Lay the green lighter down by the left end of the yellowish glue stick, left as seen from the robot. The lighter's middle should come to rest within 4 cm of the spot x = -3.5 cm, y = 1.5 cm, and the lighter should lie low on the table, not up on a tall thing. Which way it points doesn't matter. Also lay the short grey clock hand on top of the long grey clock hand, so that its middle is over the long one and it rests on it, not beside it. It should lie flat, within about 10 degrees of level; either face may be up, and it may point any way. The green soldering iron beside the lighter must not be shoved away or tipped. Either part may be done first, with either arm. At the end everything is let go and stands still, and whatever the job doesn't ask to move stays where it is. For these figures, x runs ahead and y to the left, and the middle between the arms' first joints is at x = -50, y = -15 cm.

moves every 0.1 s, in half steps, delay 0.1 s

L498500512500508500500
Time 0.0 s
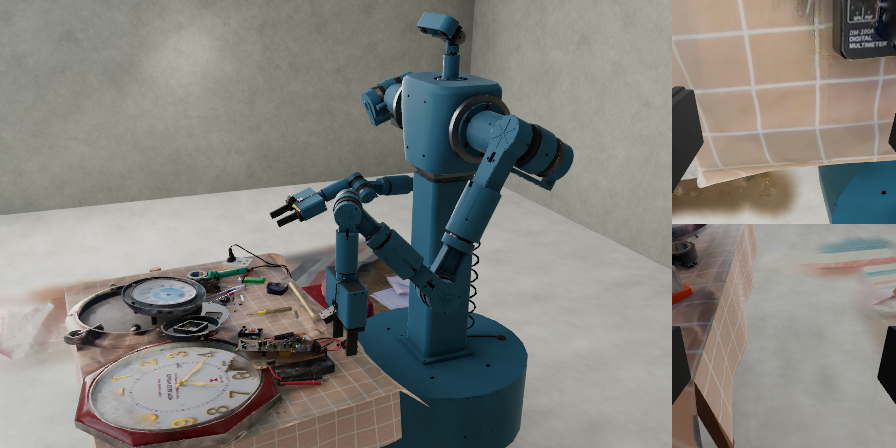C520 R450693790412535468465499594072e586678844 L504694587498600501466498594072e558669600

R504504497 L501500520500514498500
R504504497 L501500524500516498500
R502504498 L502500514498510500500
R502504498 L502500516498512500490
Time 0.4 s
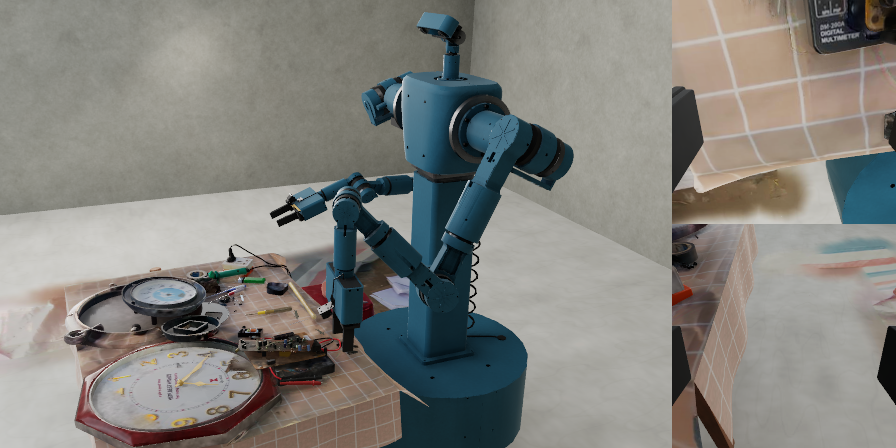C520 R450693790412535468465499594072e586678844 L503694592498600501475499597072e558669601

R502504498 L501500522500516500490
L501500522500516498500
L501500522500516498500
L500500512500508500500
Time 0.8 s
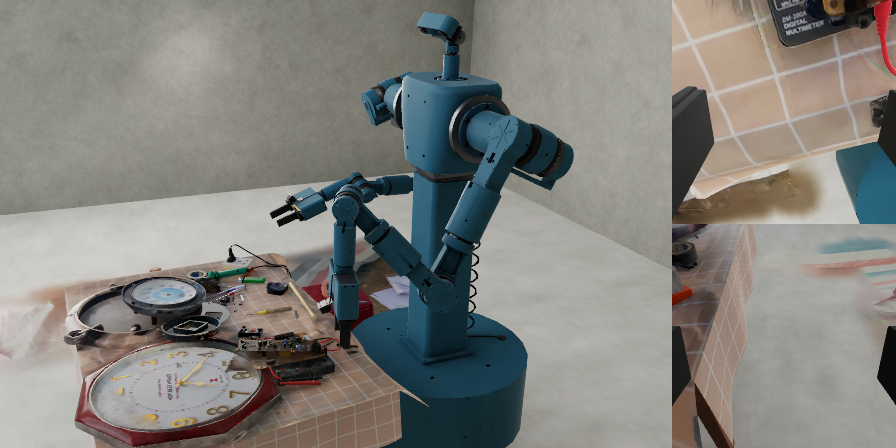C520 R450693790412535468465499594072e586678844 L503694597498600501487499599064e558670602

L500500512498510500494
L500500518498516498494
L499500522500518498500
L499500520500516500500
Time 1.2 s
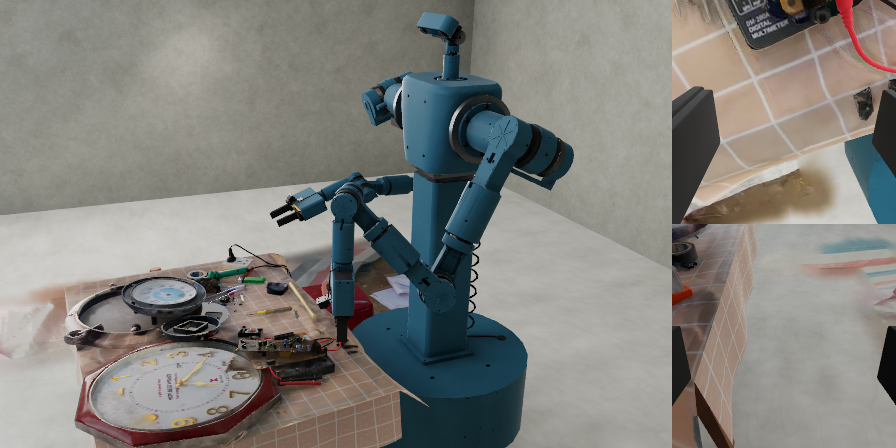C520 R450693790412535468465499594072e586678844 L502694602498600500500500600059e557670603

L499500520498516500494
L499500522498518498494e499496490
L499500522500520498500e498494488
L500500512498516500500
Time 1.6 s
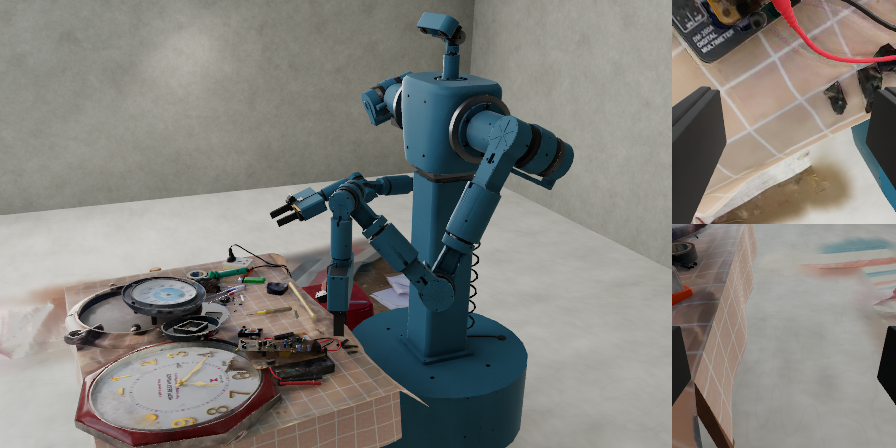C520 R450693790412535468465499594072e586678844 L502695608499600501514499599054e557670604

L498502514498512500495
L497502520500514498495
L497500522500516498500
L497500520498516500500
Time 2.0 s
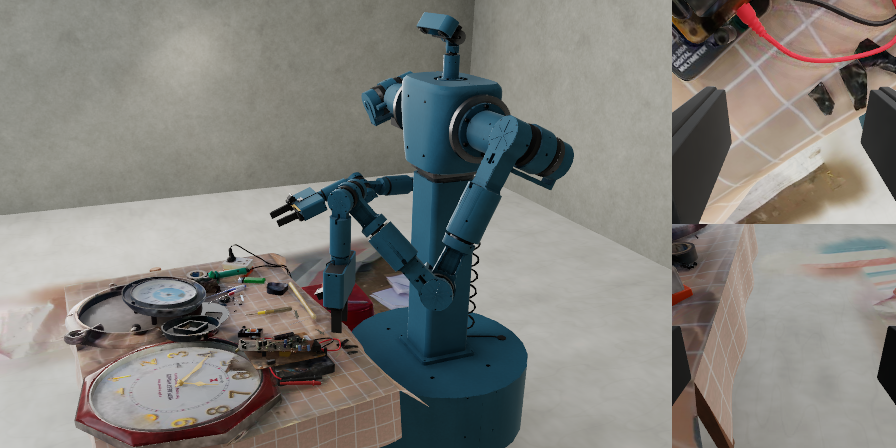C520 R450693790412535468465499594072e586678844 L502695613499600500527500596050e556670604

L495502520498514500500
L493502521500512500500
L493502521500512500500
L495502522500514498500e493492493
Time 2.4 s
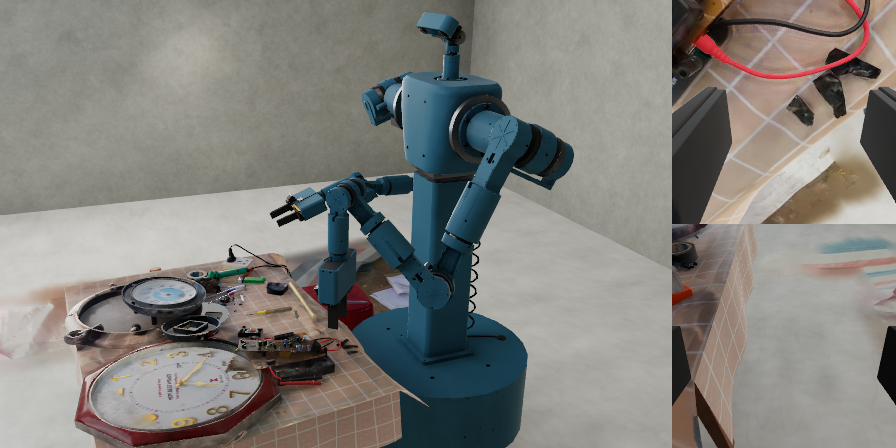C520 R450693790412535468465499594072e586678844 L500696618499600500538500592050e555669605

L495502522500514498500e493492493
L497500508498506500500
L495502509498508500500
L492504517500514500500
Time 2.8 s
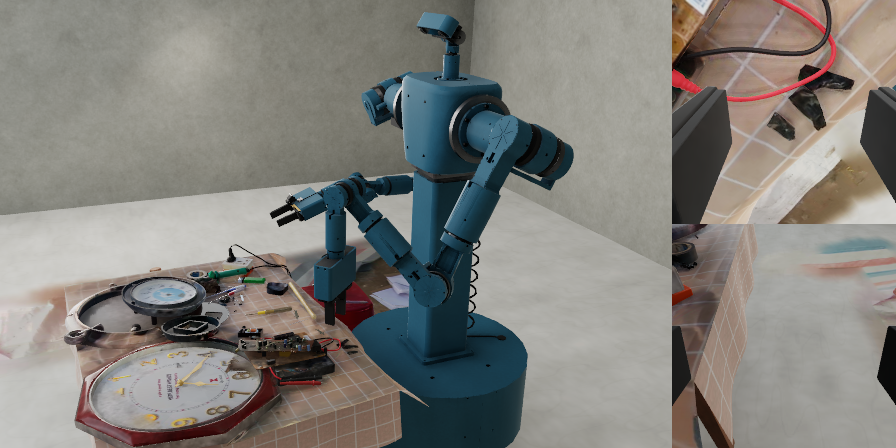C520 R450693790412535468465499594072e586678844 L499697623499600500547500588050e553668605

L490504519500516500500
L491504519498516498500
L494502511498510498500
L493502511500510500494
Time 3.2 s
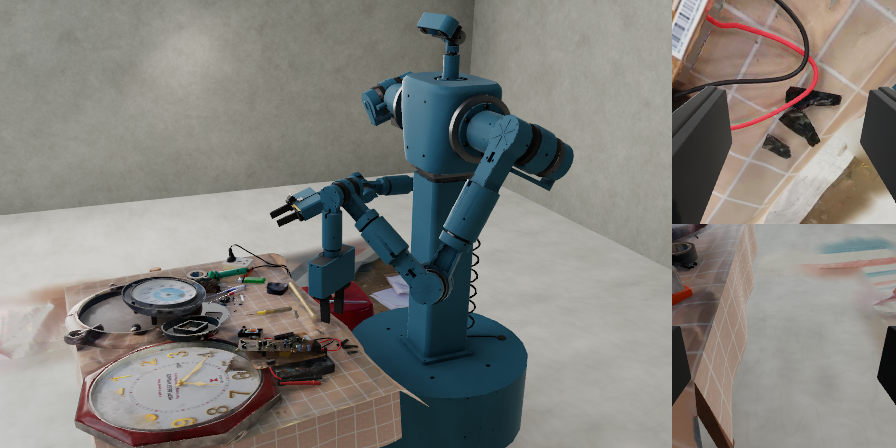C520 R450693790412535468465499594072e586678844 L497698627500600500556500583050e552668606

L490504515500514500494
L490504517498516500500
L490504517498516500500
L493502509500510500500
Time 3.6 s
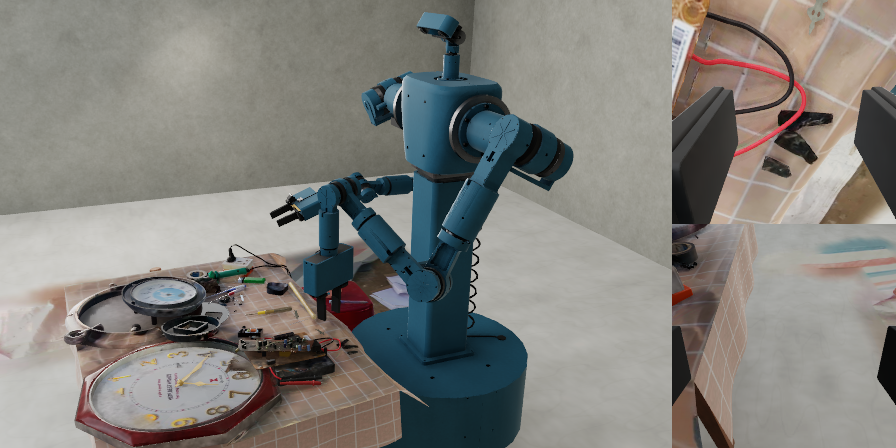C520 R450693790412535468465499594072e586678844 L495699632499600500566500576045e550667607

L493506507500508500500
L493508509498510500500
L493508507498510498500
L493506507500508498500
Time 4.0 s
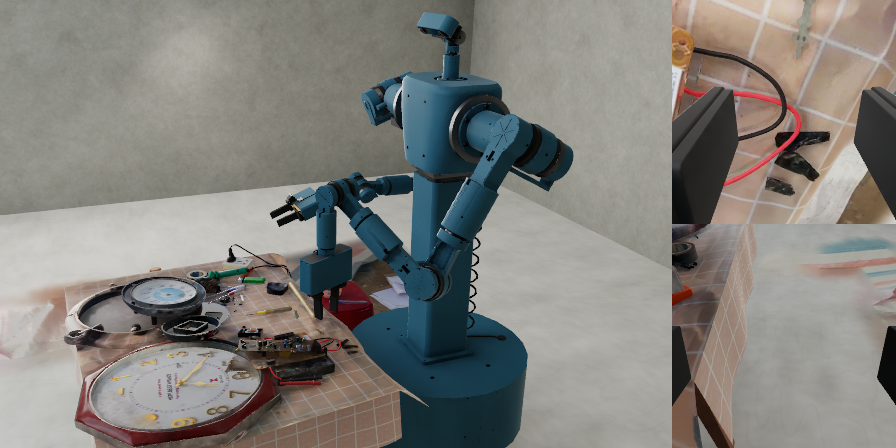C520 R450693790412535468465499594072e586678844 L493701636499600500573500569045e549666607

L495506505500506500500
L496506503498506500500
L496506503498506500500
L496502501
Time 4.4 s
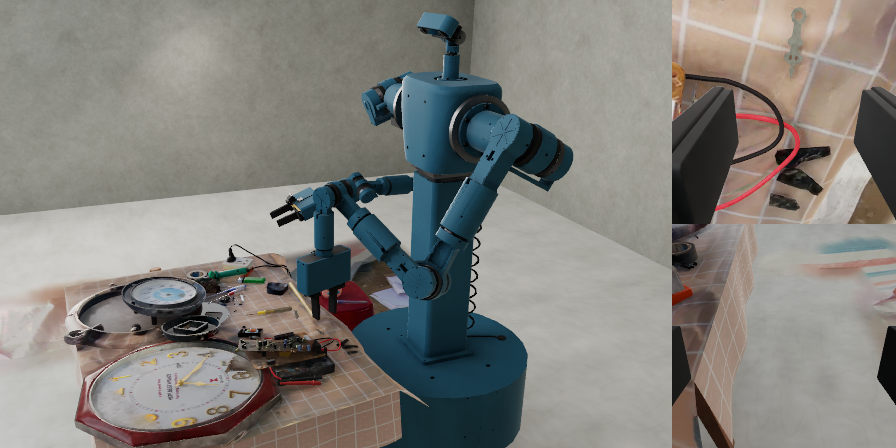C520 R450693790412535468465499594072e586678844 L492702638499600500576500565045e548666608

L496502499500504500500
L496504499
L496506498498502498500
L498504498498504498500
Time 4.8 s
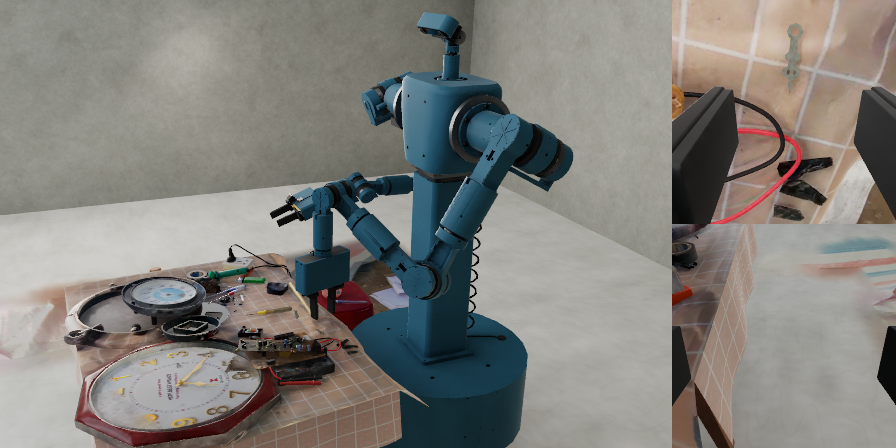C520 R450693790412535468465499594072e586678844 L491703639499600500579500562045e548665608

L496502498
L496502498500502500500
L498504498
L499504496500502500500
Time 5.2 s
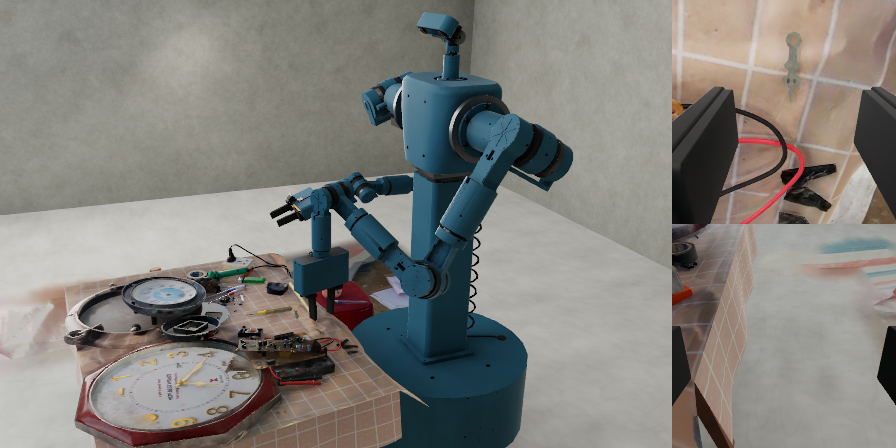C520 R450693790412535468465499594072e586678844 L491704640499600500581500559045e547665608

L499502496
L499502496
L499502496498500500500
L499502496498502500500
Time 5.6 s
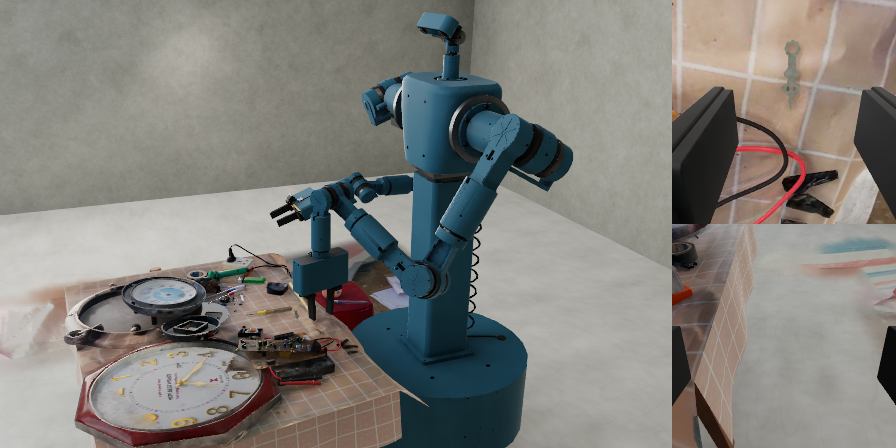C520 R450693790412535468465499594072e586678844 L490704641499600501582500557045e547665608

L498502498
L498502498500500498500
L499502496500502498500
L497502496
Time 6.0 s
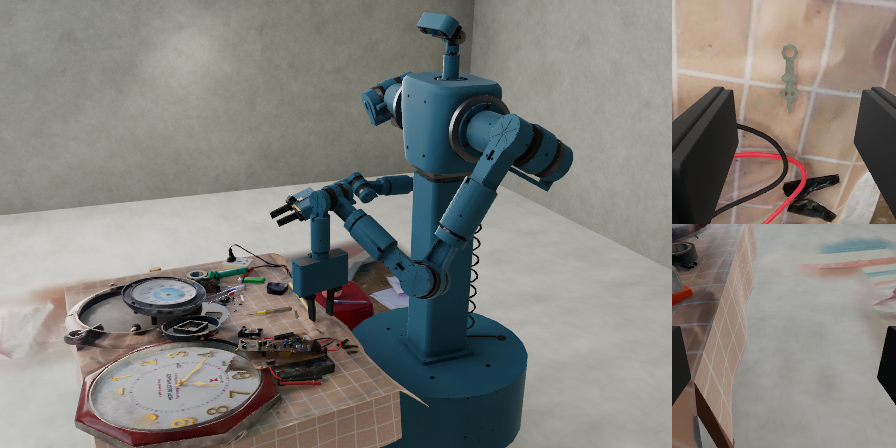C520 R450693790412535468465499594072e586678844 L490705641500600501583500556045e547665609

L497502496498500500500
L499502494
L501500494
L501498494
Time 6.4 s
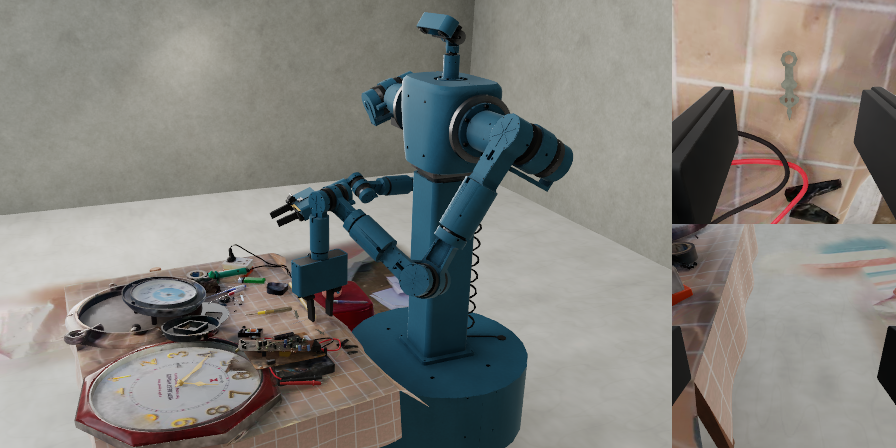C520 R450693790412535468465499594072e586678844 L490706642500600500584500554045e547665609

L499498494
L499500492
L501500496
hold
L500516500e506506499
L500548500e518516498
L500554498500498500500e520518499
L504530499e512510500
L502506498
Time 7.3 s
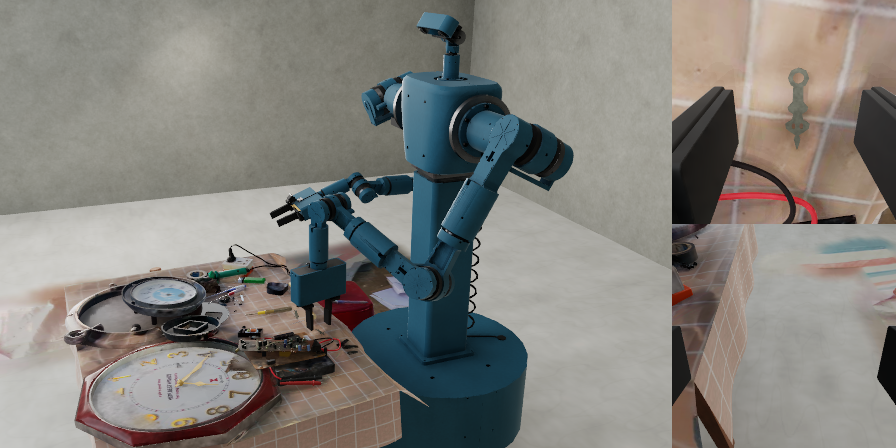C520 R450693790412535468465499594072e586678844 L489713642499600501583500556045e549667609

hold
hold
hold
L502506500500500500477
L504512499500500500477
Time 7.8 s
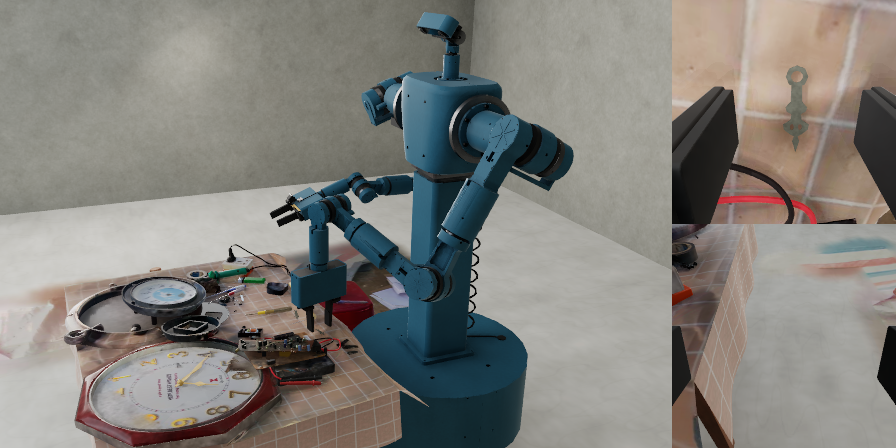C520 R450693790412535468465499594072e586678844 L489713642499600501583500556034e550667609

L502514498500500500488
L502512500
L502510500
L500508500
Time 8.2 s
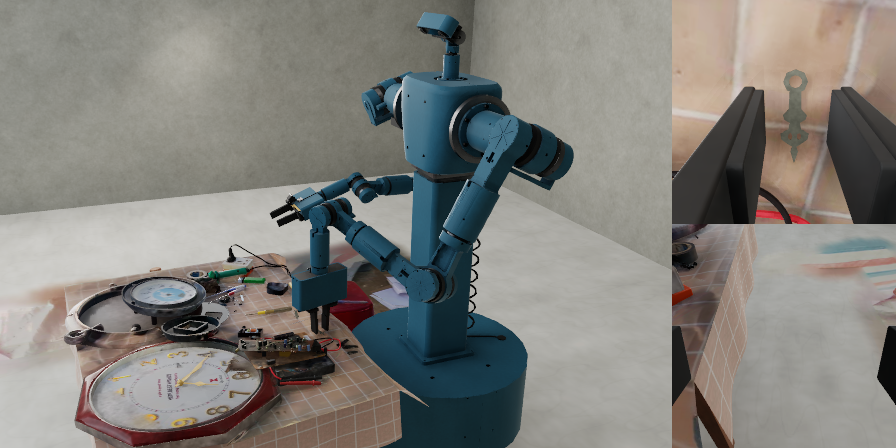C520 R450693790412535468465499594072e586678844 L489716642499600501583500556023e551668609

L500506500
Le505508511
L500502498500502500483e505506511
L500502500500500500483
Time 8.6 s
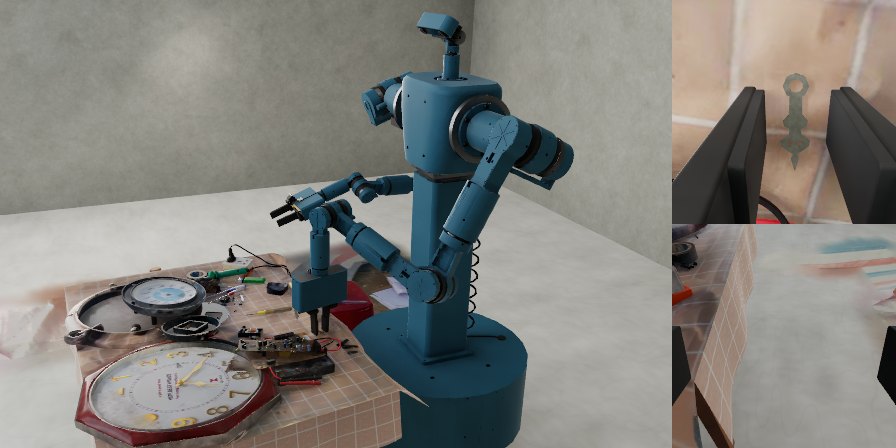C520 R450693790412535468465499594072e586678844 L489716642499600501584501555018e551669609

L500500498500500500493
L503504492
hold
hold
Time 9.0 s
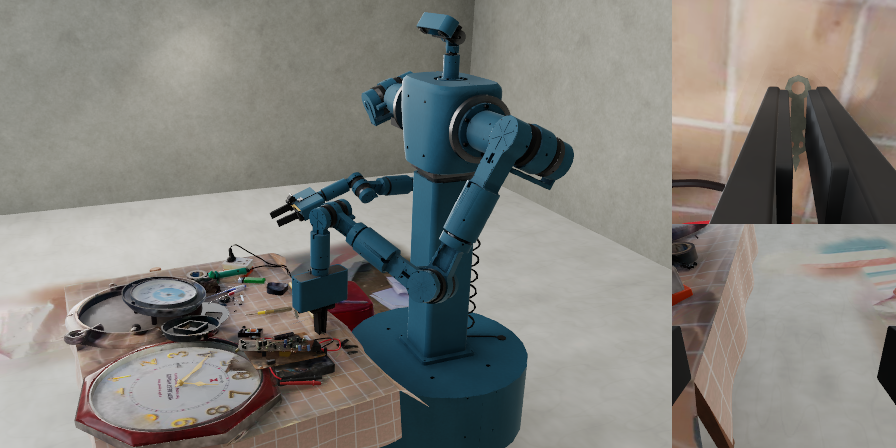C520 R450693790412535468465499594072e586678844 L490716642499600501584501555007e551669610

L500488500
L500476500
L498470500
L498470500
L498482502
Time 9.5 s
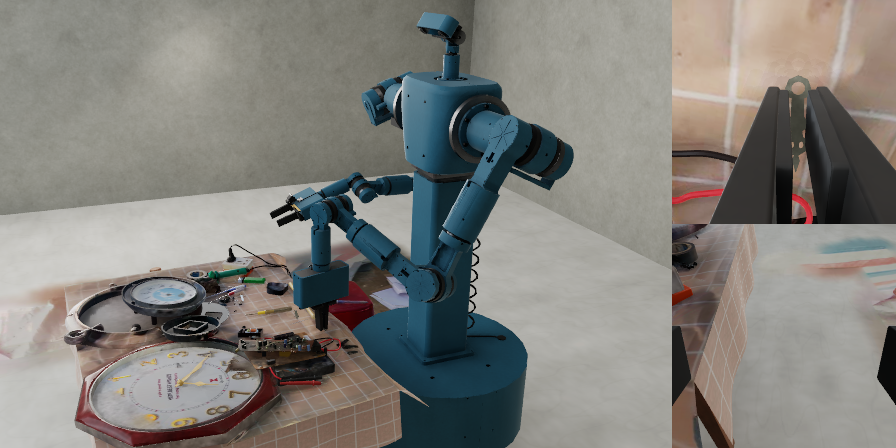C520 R450693790412535468465499594072e586678844 L491712641500600500584500555007e550668609

L500494502
hold
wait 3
L482498530500516500500e479484509
L448494594502552500500e434448530
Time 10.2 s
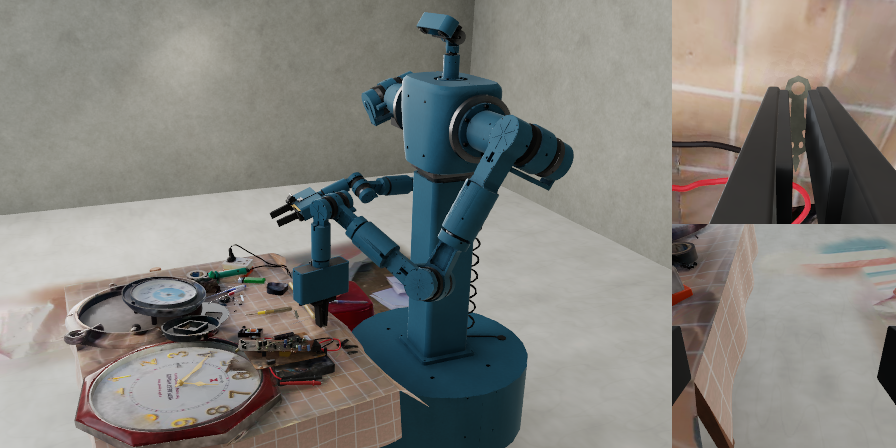C520 R450693790412535468465499594072e586678844 L489711644500600500586500551007e546664612

L429488630500574500500e408418545
L445488598498558502500e424428539
L477492539498524502500e467466518
L495498505
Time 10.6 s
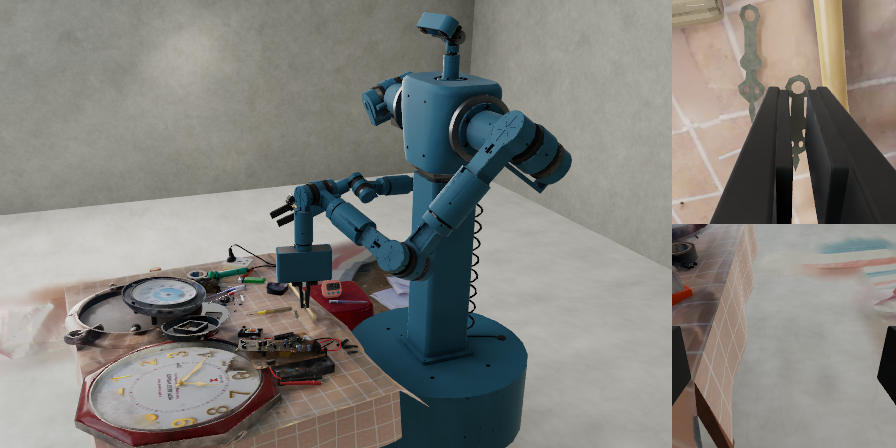C520 R450693790412535468465499594072e586678844 L478708664499600501599501515007e535654617

hold
hold
hold
L494512501e499500504
L481534504500504500500e497498510
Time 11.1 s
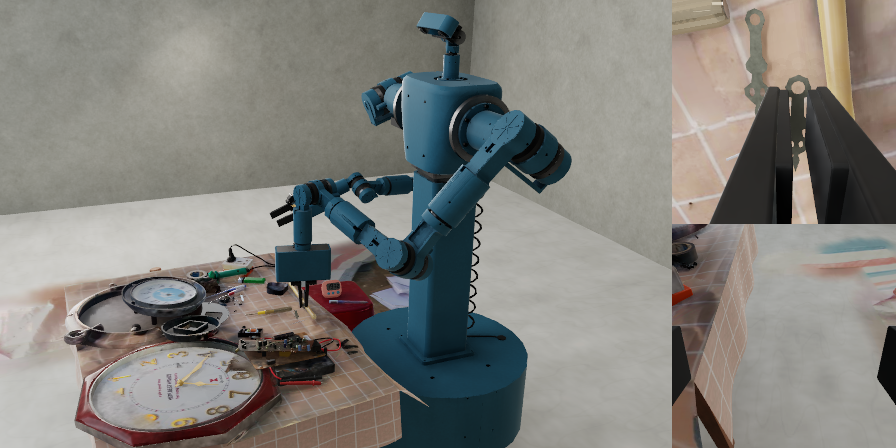C520 R450693790412535468465499594072e586678844 L478709664499600501599501514007e534653618

L479538503500506500500e496498512
L490518501e497498508
hold
hold
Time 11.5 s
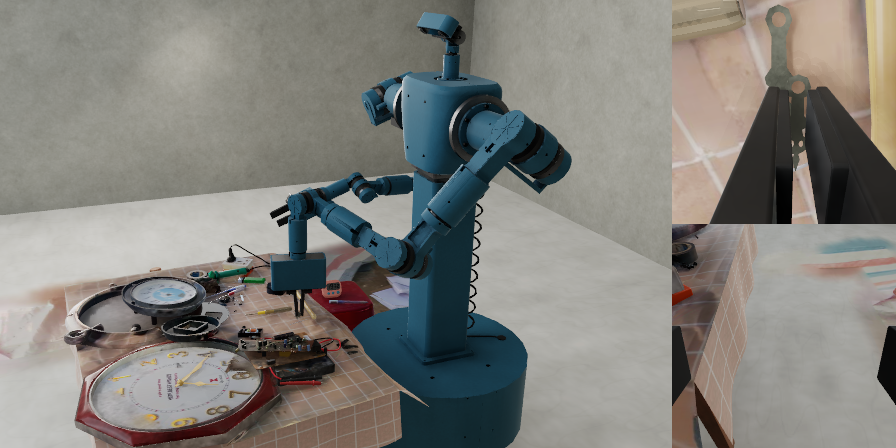C520 R450693790412535468465499594072e586678844 L475714663499600501599501512007e534653619

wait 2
L496502501e498498504
L491506507e494494511
L491508507e494494511
L494504503e495496507
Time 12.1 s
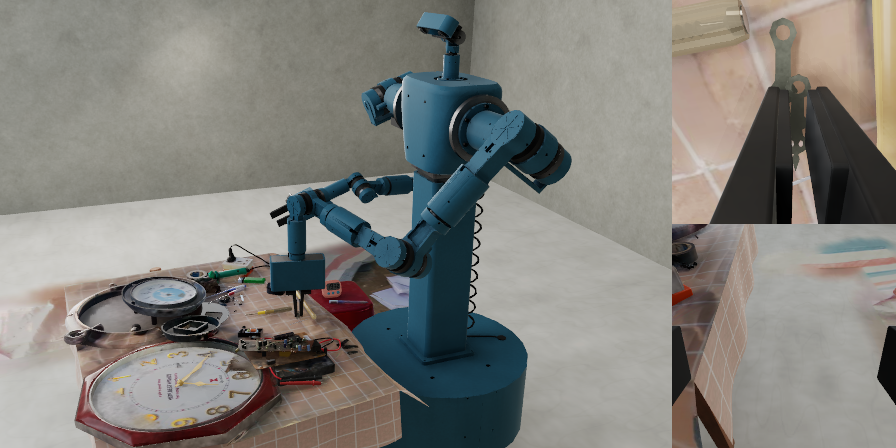C520 R450693790412535468465499594072e586678844 L474716664500600501599500512007e533653619

hold
hold
hold
hold
L500500500500502500514
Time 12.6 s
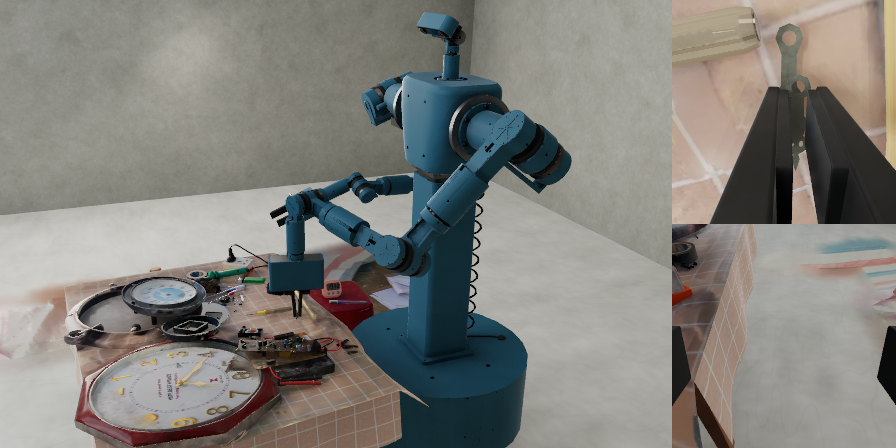C520 R450693790412535468465499594072e586678844 L474716665499600501599501512007e533653620

L500498500500502500514
L500496500500500500507e508514519
L500496500e509518523
L503486504
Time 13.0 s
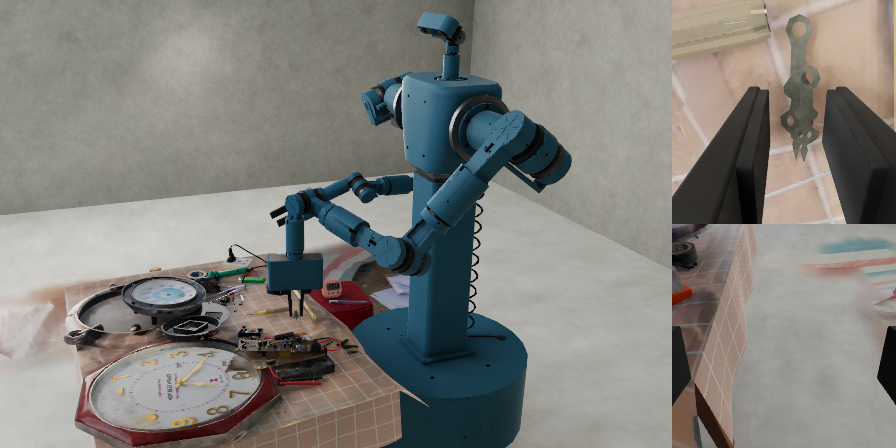C520 R450693790412535468465499594072e586678844 L473715664499600500599501511020e533654622

L502474502
L500476502
L498476502500500500540
L498472500500500500540e496498512
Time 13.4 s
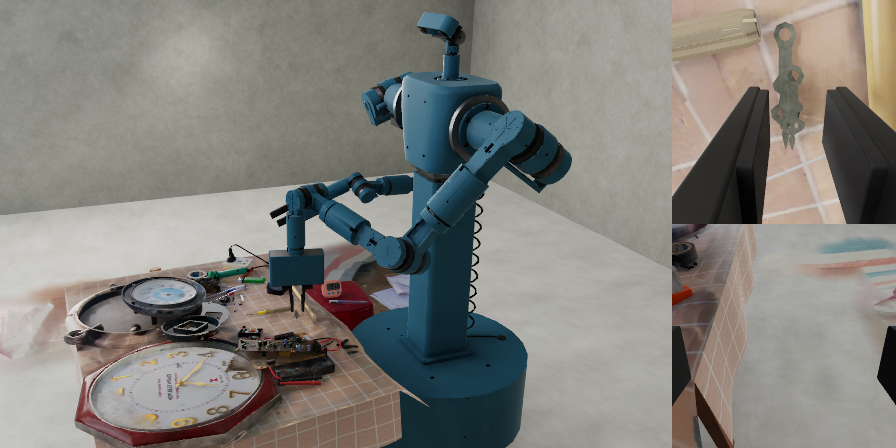C520 R450693790412535468465499594072e586678844 L474711665499600500599501511026e533654623

L500470500500500500540e496498512
L500472502500500500524
L500480502500502500508
L500490502
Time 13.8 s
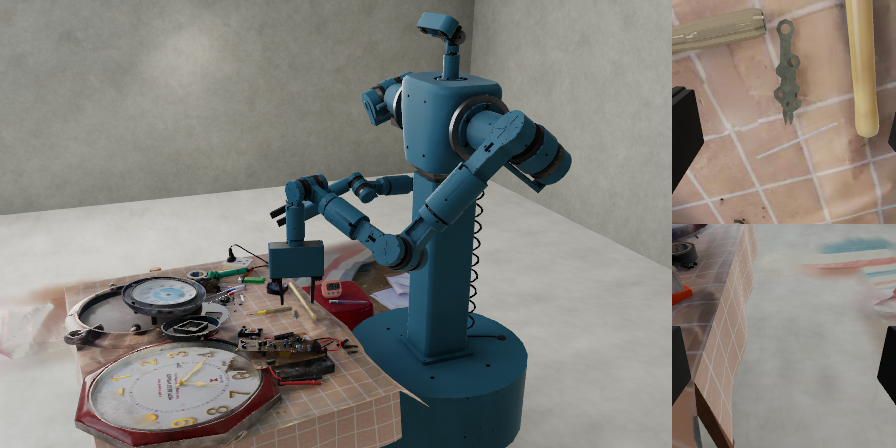C520 R450693790412535468465499594072e586678844 L474705665500600500599500511072e533653624

hold
hold
hold
L505496491500498500500e503504492
L520486466502490498500e513514475
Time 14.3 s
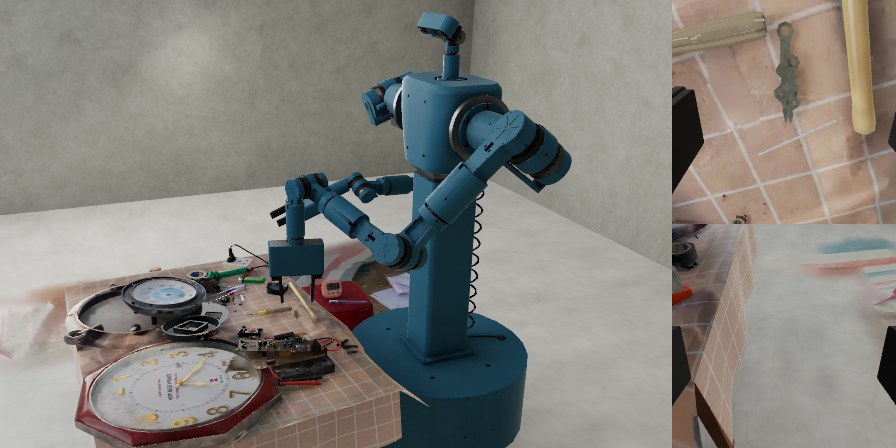C520 R450693790412535468465499594072e586678844 L474705665499600500599501511072e533653623

L539474434504482497500e528526457
L555464400504476497500e540534439
L568458380504470497500e550536428
L580454367502468500500e556534425
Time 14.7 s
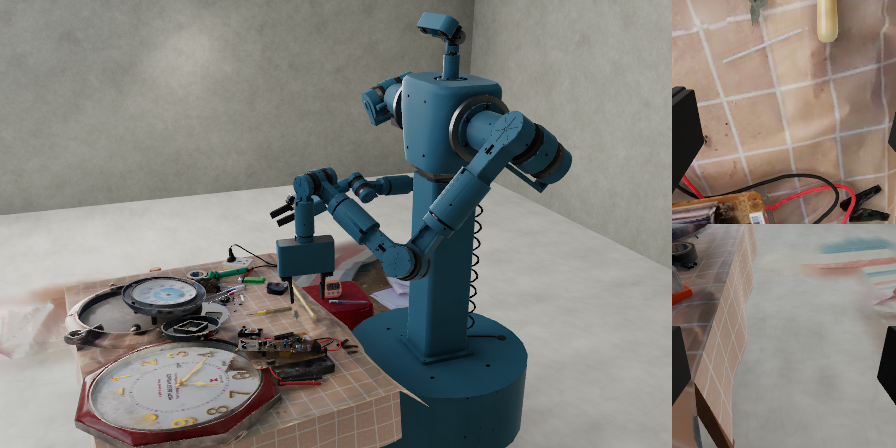C520 R450693790412535468465499594072e586678844 L483697649501600503597498525072e538658614

L584454364498470502500e560530427
L583460376496472501500e555522436
L567468402494478503500e545516451
L542482441496488503500e528510471
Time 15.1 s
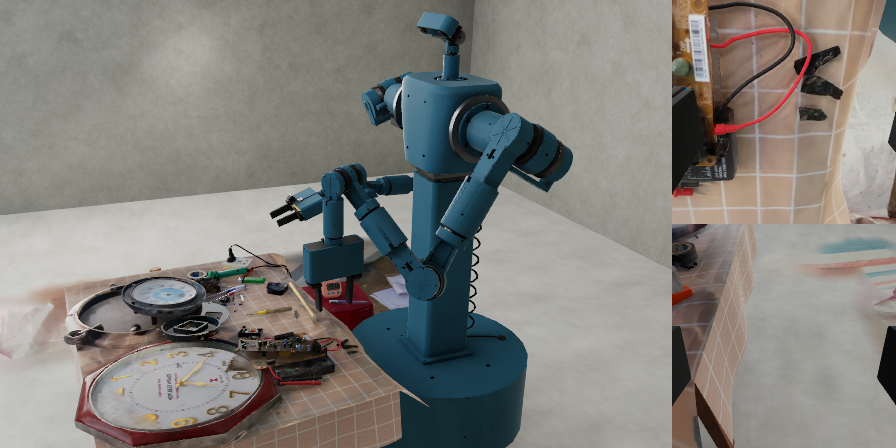C520 R450693790412535468465499594072e586678844 L502687620500600501588500547072e549663601

L517494478e511504489
L504498497
L500500500
hold
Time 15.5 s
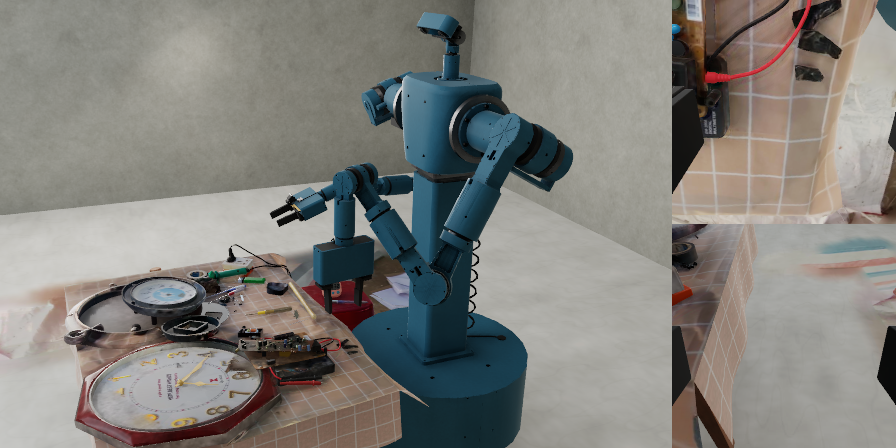C520 R450693790412535468465499594072e584678843 L504686617499600500587501549072e552664598

hold
R497498490498500500500e494504499
R491498461493498495500e473514492
R482496423485494490500e445528485
R476490386479490487500e418536477
R478484358478486485500e393540472
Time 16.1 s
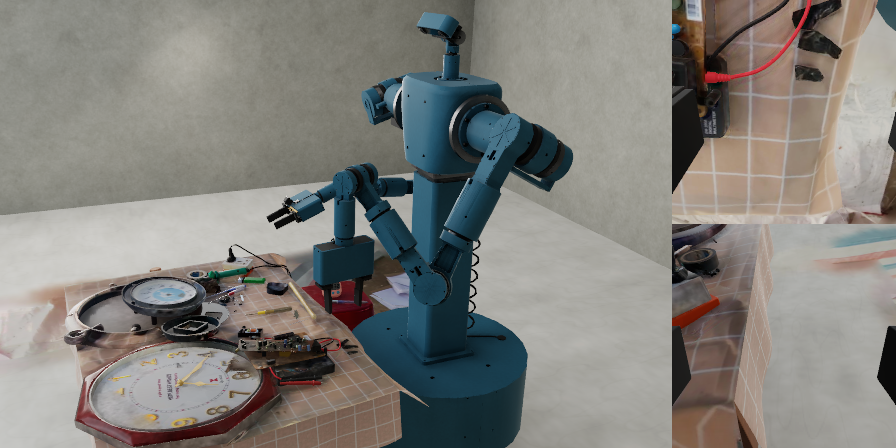C520 R447692775416538461462511592072e574683840 L504686617499600500587501549072e552664598

R485478339478482483500e373536465
R494474328484480480500e354530457
R506472331493478479500e341518451
R514472345500478482500e335502448
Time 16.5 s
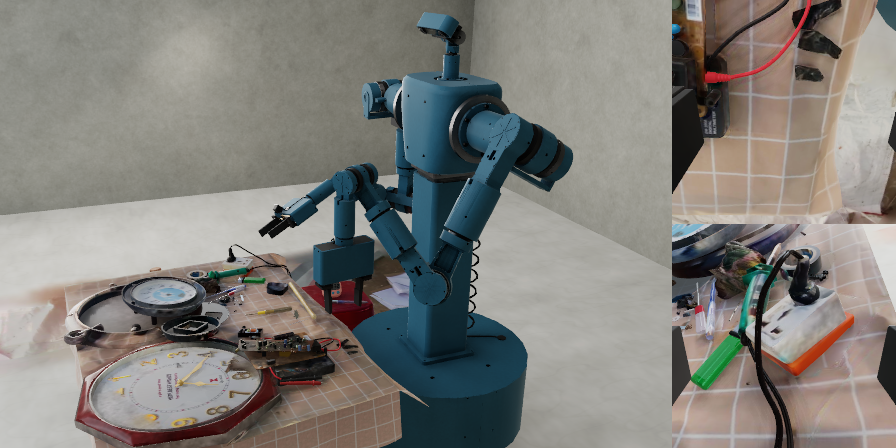C520 R447689740430545445453529584072e545688831 L504686617499600500587501549072e552664598

R517480369510482485500e335486448
R517488397518486488500e337470449
R509492429523490493500e347456452
R497496459528496500500e361446456
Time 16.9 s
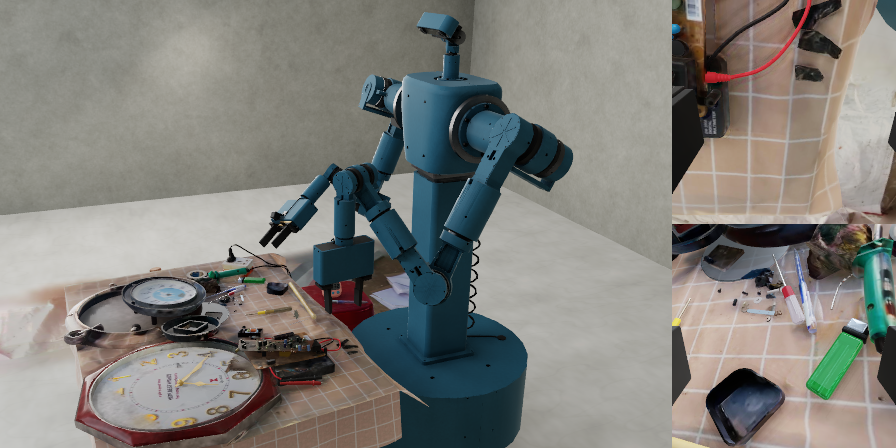C520 R451688717441559445448525582072e513683821 L504686617499600500587501549072e552664598

R488496484530502504500e378440460
R479494503529506508500e399442467
R474492513525506509500e421448474
R476492513517506506500e444458483
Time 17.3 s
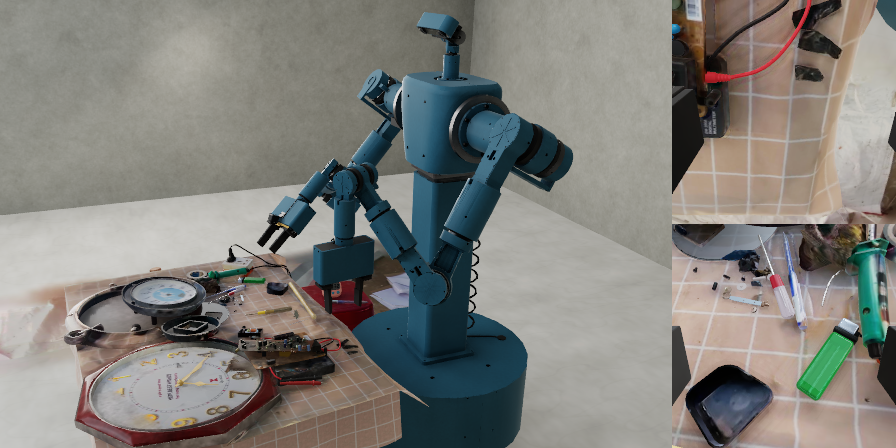C520 R448688717438567460450505586072e492673814 L504686617499600500587501549072e552664598

R485492510509504505500e467474490
R494496503e488490496
hold
hold
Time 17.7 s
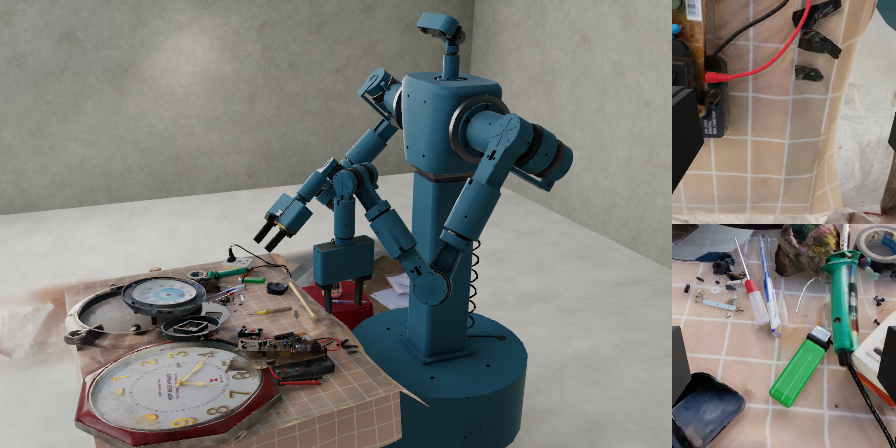C520 R446687718436568464451500587072e486669812 L504686617499600500587501549072e552664598

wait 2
R498506500501504496500e499498492
R492526497501516490500e495494473
R485546494502530484500e494490451
R483556492505542480500e495484431
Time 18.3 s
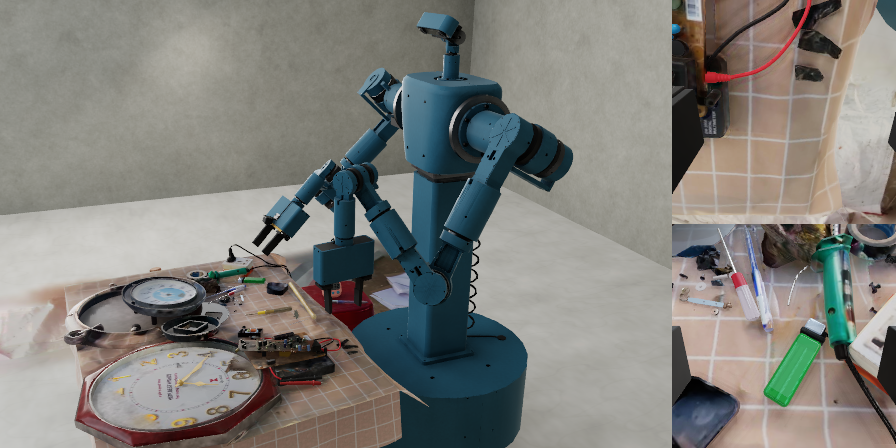C520 R444692718436571471460502592072e485668809 L504686617499600500587501549072e552664598

R485556494505550480500e494480421
R488548496504550484500e496476423
R494536501506546489500e499476429
R498522504505538493500e501480442
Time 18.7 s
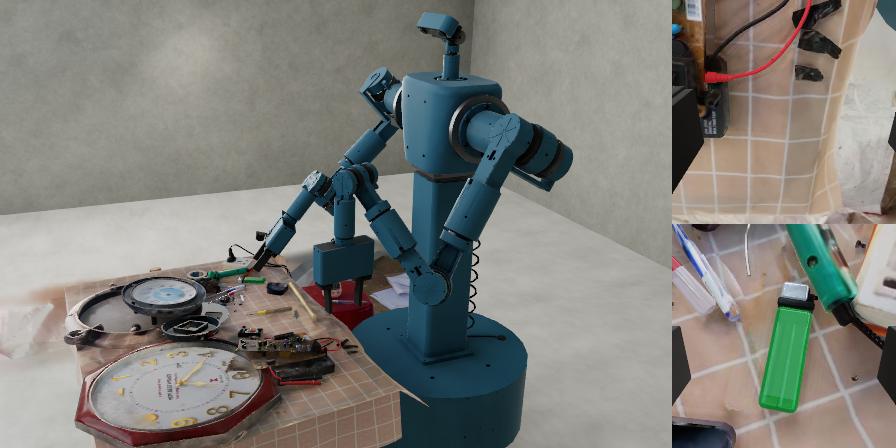C520 R441704719442581499501502600072e484664793 L504686617499600500587501549072e552664598

R500510500502522496500e502488466
R500504498502508500500e502494486
R500500500
hold
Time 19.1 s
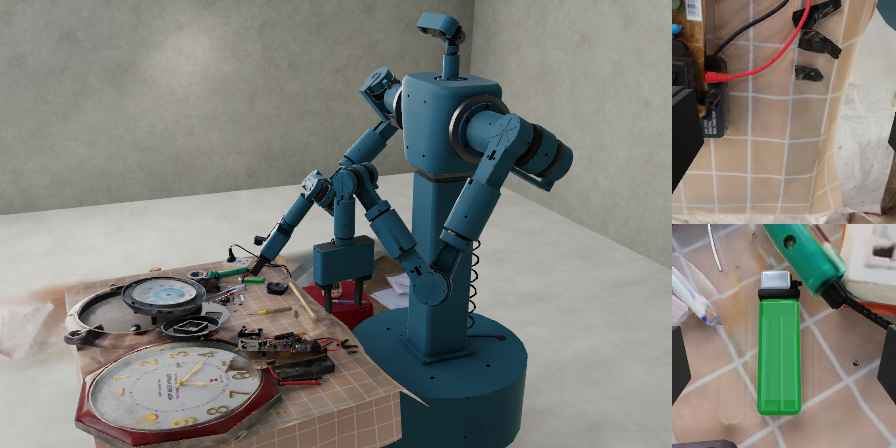C520 R441706719443582506511500599072e484662787 L504686617499600500587501549072e552664598

hold
hold
R500512498500500500460
R501524496500498500460
R502520496500498500472
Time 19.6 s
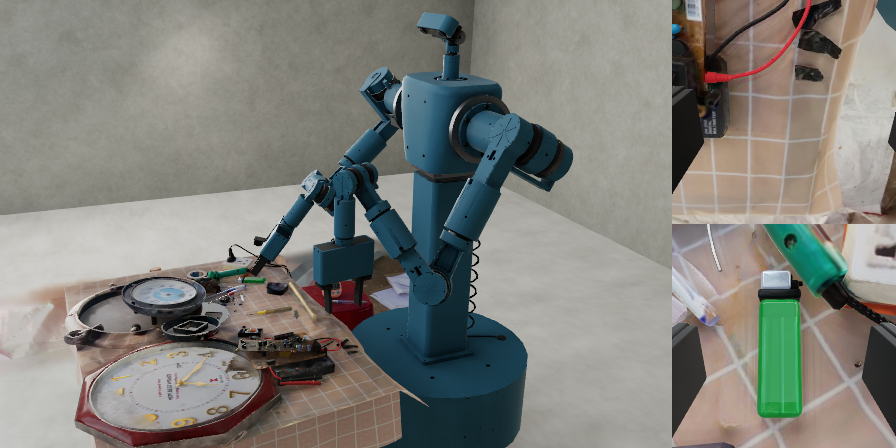C520 R441708718443582506510500600045e485662787 L504686617499600500587501549072e552664598

R502520498500500500488
R500526500500500500495
R502520500
R502512500
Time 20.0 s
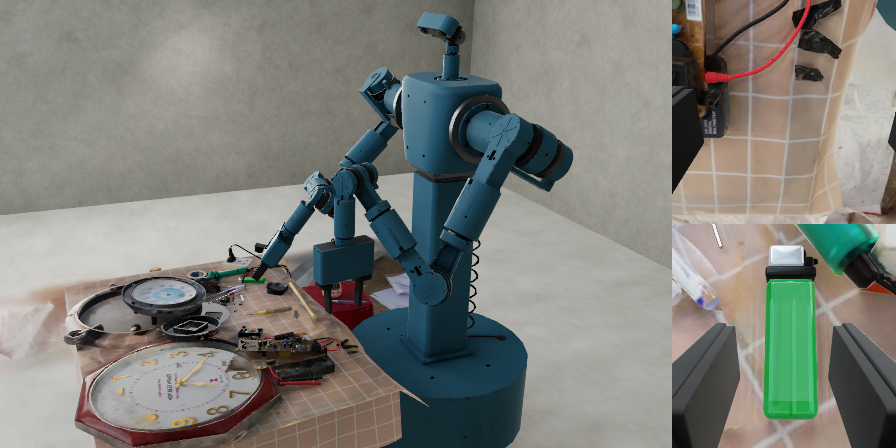C520 R442711717443582505509500600034e486663787 L504686617499600500587501549072e552664598

R500510500
R500508500500500500480
R500502500500500500480
R500500500500500500491
